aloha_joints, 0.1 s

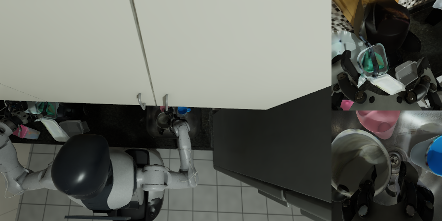R joints -94 -43 95 -109 -41 -15 64, 387 -336 105, 44 26 -86, 45 -89 -4, 48. L joints 112 -30 -162 -116 -8 -19 -81, 353 450 494, 75 -31 -59, -39 -92 0, 121. Camera 158 -301 1424, 22 1 -98, 4 -100 0
[1.947, -0.525, -2.819, -2.025, -0.146, -0.331, -1.414, 1.00, -1.644, -0.758, 1.652, -1.906, -0.721, -0.261, 1.120, 0.40]

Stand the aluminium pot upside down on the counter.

[1.990, -0.518, -2.844, -2.025, -0.154, -0.334, -1.393, 1.00, -1.635, -0.770, 1.631, -1.884, -0.741, -0.267, 1.098, 0.40]
